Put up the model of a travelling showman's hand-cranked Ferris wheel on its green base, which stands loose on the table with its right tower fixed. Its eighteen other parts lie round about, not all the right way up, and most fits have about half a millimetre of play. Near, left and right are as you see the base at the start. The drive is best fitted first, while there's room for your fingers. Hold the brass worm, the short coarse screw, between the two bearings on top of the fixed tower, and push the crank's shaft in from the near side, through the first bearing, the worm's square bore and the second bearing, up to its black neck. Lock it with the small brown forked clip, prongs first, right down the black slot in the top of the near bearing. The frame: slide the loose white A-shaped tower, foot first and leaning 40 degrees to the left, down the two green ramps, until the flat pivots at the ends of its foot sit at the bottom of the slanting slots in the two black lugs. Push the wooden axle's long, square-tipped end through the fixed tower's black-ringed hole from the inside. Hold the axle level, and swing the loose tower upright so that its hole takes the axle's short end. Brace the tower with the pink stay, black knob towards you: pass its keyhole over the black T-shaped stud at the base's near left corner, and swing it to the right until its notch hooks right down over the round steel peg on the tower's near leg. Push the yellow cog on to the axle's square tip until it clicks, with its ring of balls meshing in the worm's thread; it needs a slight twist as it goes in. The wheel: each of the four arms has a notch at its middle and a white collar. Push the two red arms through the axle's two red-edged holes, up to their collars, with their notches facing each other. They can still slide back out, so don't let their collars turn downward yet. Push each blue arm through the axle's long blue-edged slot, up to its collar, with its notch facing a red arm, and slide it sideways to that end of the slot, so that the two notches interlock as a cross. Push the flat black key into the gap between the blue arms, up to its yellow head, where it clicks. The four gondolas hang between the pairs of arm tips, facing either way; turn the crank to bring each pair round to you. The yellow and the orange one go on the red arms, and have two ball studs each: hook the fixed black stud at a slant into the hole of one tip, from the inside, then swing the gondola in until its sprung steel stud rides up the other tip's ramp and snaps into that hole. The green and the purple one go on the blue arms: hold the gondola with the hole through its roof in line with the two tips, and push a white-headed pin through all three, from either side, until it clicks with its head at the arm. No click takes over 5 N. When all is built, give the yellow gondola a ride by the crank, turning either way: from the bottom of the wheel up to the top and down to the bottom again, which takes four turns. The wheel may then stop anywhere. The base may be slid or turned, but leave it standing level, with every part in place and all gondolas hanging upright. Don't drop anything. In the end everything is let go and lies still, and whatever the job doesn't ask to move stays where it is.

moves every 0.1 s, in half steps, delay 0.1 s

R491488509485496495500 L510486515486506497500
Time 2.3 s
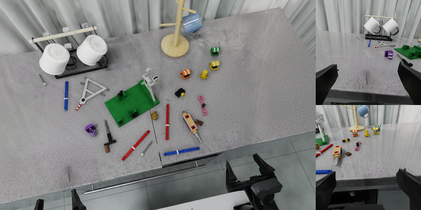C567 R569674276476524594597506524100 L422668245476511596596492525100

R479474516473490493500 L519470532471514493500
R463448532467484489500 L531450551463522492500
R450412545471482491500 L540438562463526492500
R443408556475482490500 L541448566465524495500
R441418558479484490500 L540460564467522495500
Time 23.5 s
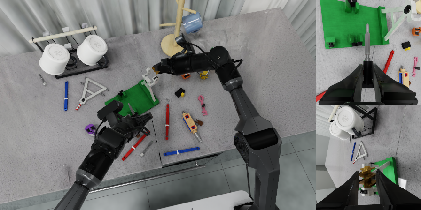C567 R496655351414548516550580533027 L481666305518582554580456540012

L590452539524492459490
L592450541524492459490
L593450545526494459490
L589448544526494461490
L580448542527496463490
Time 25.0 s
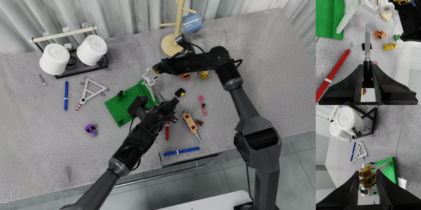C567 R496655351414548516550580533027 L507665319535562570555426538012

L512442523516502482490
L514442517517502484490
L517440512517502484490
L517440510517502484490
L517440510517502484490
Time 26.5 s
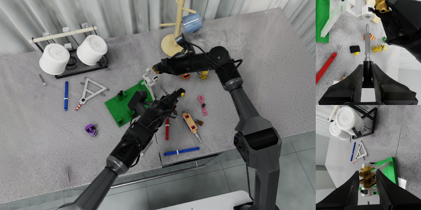C567 R496655351414548516550580533027 L509659323540555574550420533012

R498502500509514505490
R498500502515518509490
R496494502519520510490
R492492499515514507490
R492494497510506503490
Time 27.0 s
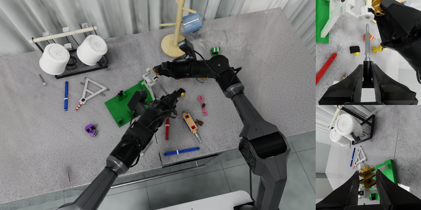C567 R497657351414543527550581531027 L509659323539555574550420533012

R489496493506500499490
R491498491
R491500489
R491500489
R491498491
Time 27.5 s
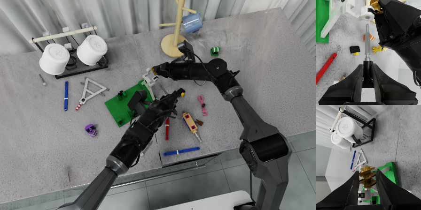C567 R496657351414541529550581532027 L509659323539555574550420533012

R493498491
R493498491
R493498491
R493498491
R493496491
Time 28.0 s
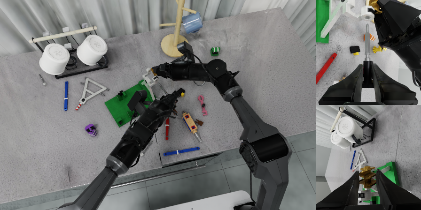C567 R495657351414541530550581532027 L509659323539555574550420533012

R493498491
R495498494
R498498496
hold
hold
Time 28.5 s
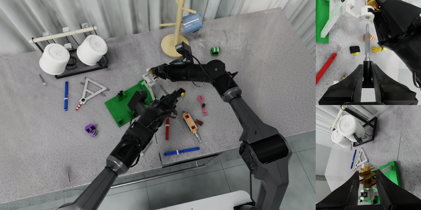C567 R494657350414541529550580533027 L509659323539555574550420533012

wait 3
R500502498
R498502498
R500502498
R502500498
hold
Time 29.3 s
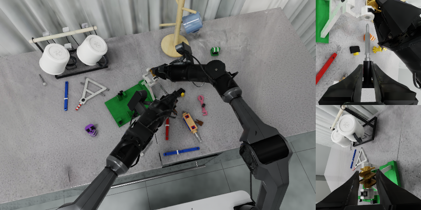C567 R494657349414542529550580534027 L509659323539555574550420533012

R502500496
hold
hold
R498500496
R495502494
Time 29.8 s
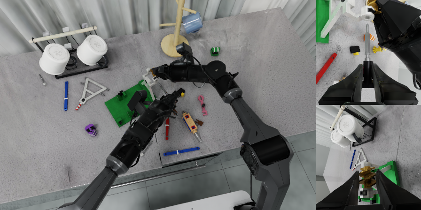C567 R495657349414542530551579534027 L509659323539555574550420533012

R493504495496494500490
R491506493492488497490
R487508491489484495490
R487514491485482493490
R489520493487486493490
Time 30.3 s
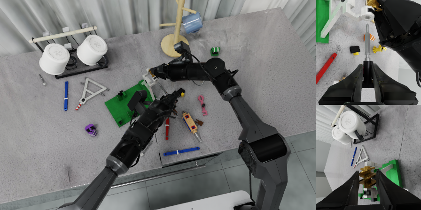C567 R493656348413543524549579536027 L509659323539555574550420533012

R491520495489490495490
R494516497492494497490
R496514498492498499490
R498510500
R498506502
